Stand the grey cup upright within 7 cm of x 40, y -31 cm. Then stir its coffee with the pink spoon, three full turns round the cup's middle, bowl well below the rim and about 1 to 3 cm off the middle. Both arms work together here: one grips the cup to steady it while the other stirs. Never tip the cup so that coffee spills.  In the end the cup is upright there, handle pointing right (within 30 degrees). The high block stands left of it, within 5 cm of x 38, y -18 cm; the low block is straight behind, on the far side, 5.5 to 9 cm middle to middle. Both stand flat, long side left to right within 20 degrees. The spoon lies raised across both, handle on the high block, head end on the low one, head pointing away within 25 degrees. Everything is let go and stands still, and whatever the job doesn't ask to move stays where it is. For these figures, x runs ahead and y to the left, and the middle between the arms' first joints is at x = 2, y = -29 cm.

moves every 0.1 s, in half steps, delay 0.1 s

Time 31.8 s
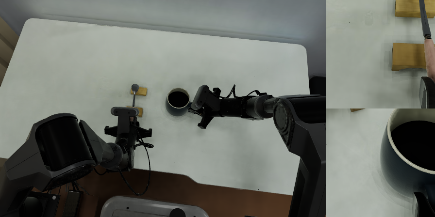C571 R521698320437571531542498591018 L473697307502572569600502495011

L504494498498498496490
L506490497495498491490
L512480496487496479490
L518472496484494470490
L524464497479492462490
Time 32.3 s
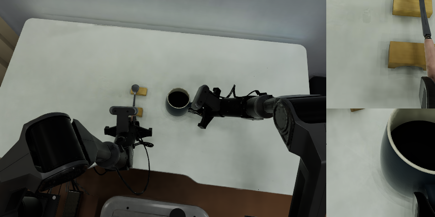C571 R521698320437571531542498591018 L474694306507576565600493498011

L528460496476492459490
L528456494475494459490
L526454495473494459490
L526452495471494461490
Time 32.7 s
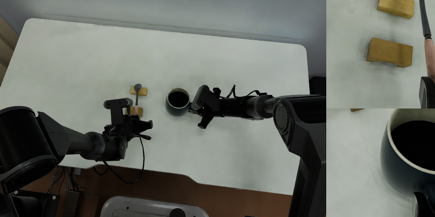C571 R521698320437571531542498591018 L479687306522581555595471506011

L526450497469494462490
L526448499465492466490
L530444500464490468490
L535438506464490470490
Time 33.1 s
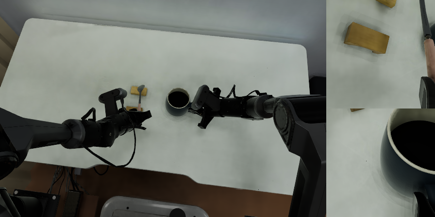C571 R521698320437571531542498591018 L482678305535584541587455519011

L538436509462486473490
L538434511461484477490
L536434513459482479490
L532436516459482483490
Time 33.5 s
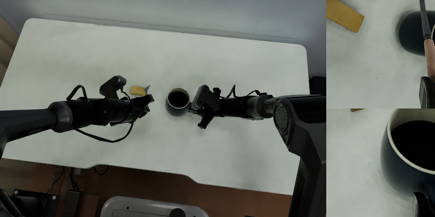C571 R521698320437571531542498591018 L487669307544585528578448535011

L534440516460482485490
L537446517458480485490
L539452517456478486490
L541464517456478490490
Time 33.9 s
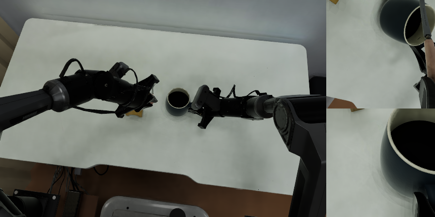C571 R521698320437571531542498591018 L494657310550586512568452556011

L543472519454476490490
L543476519454474490490
L543478519456472490490
L543480521457472492490
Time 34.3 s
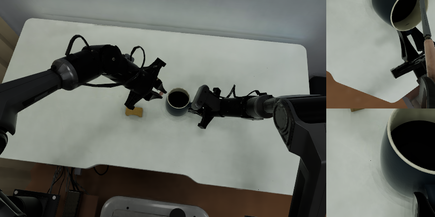C571 R521698320437571531542498591018 L500653313554584501558462572011

L543482523457470492490
L541488523457468492490
L539492521457468493490
L539498521459468493490
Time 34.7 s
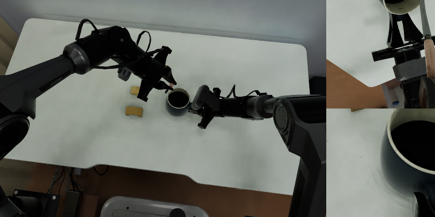C571 R521698320437571531542498591018 L508649319559581492541479589011

L537502521461466493490
L533514520465468492490
L531522518467470494490
L520530512477480497490
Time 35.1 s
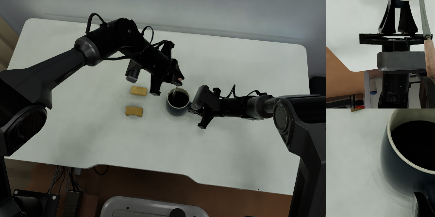C571 R521698320437571531542498591018 L513651322563577488524496597011

L513532506486488498490
L507530505492494499490
L505528505496494499490
L505528505
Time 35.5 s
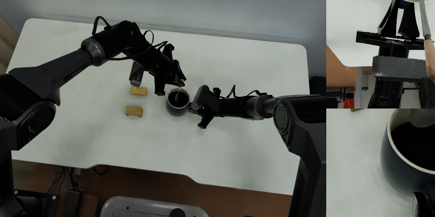C571 R521698320437571531542498591018 L514655323564575486519502598011

L503526506
L502526504
L502526502
L500524502
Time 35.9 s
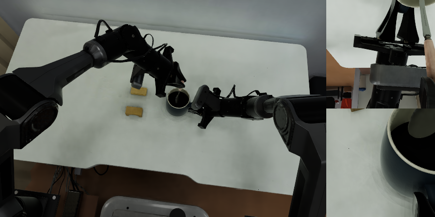C571 R521698320437571531542498591018 L515658323565575487517502598011

L500518502
L500512502
L500508502
L501508504
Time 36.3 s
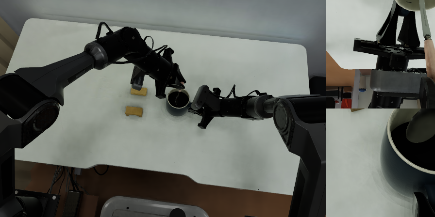C571 R521698320437571531542498591018 L515659323565575487518502598011

L500508502
L502504502
hold
hold
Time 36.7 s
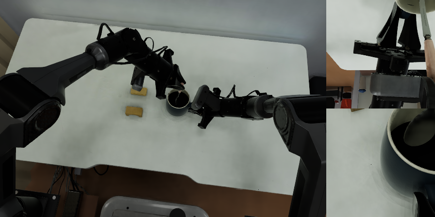C571 R521698320437571531542498591018 L515660323564575487517503598011

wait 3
L505518505
L509536511
L495554505
L477562497
